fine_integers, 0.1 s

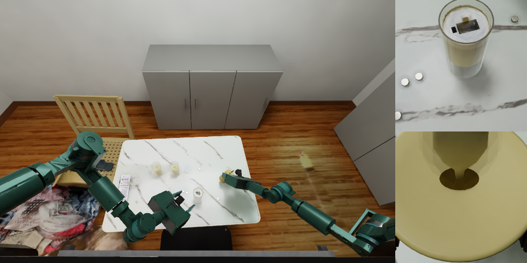R 417 -172 81, 56 42 -71, 4 -87 -49, 49. L 266 50 167, 51 -49 -70, -70 -71 -1, 80. Base. Camera 60 0 984, 59 0 -81, 0 -100 1
41687,-17235,8131,-25190,1481,-7936,4925,26624,4981,16662,24623,-10143,10310,7969,0,0,0

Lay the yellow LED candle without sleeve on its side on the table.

41455,-17110,8724,-24583,2931,-6887,824,26641,4998,16655,24629,-10150,10328,7964,-2,-5,-3
